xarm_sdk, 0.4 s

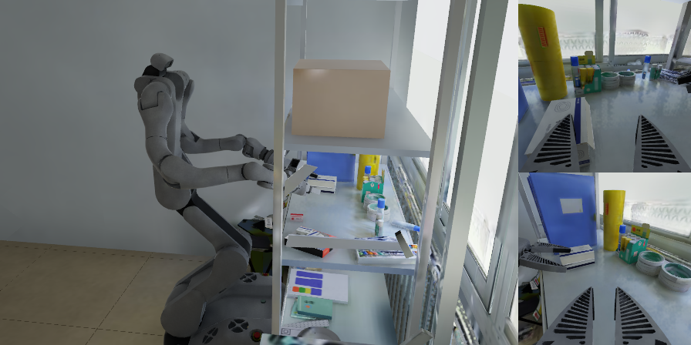R 374 -106 106, 51 73 -45, 82 -57 0, 37. L 366 110 72, 87 -37 -34, -39 -92 0, 108. Base. Camera 306 -1879 828, -8 94 -34, 100 9 0
right.set_servo_cartesian([373.6, -106.1, 106.1, -180.0, -63.1, 55.2])
right.set_gripper_position(260)
left.set_servo_cartesian([365.5, 109.9, 72.3, 179.2, -70.4, -22.4])
left.set_gripper_position(764)
base.move(0.0, 0.0, 0.0)

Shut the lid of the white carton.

right.set_servo_cartesian([373.5, -106.0, 106.1, -180.0, -63.1, 55.2])
right.set_gripper_position(261)
left.set_servo_cartesian([366.0, 109.7, 69.0, 179.2, -70.5, -22.1])
left.set_gripper_position(778)
base.move(-0.1, -0.1, 0.0)
